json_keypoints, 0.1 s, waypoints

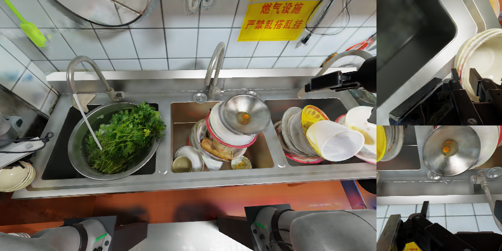R 353 -404 634, 51 2 -86, -1 100 1, 88. L 281 635 306, -21 24 -95, -75 58 32, 22. Camera 74 -3 937, 50 -6 -87, -6 -100 3
{"right": {"points": [291.2, -406.1, 736.6, 353.4, -458.1, 633.0, 352.3, -350.1, 634.4]}, "left": {"points": [306.7, 605.7, 419.4, 265.6, 646.8, 312.3, 296.9, 622.4, 299.1]}}

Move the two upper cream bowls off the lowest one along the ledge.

{"left": {"points": [305.6, 607.3, 414.6, 265.3, 648.4, 307.2, 296.6, 623.9, 294.3]}}
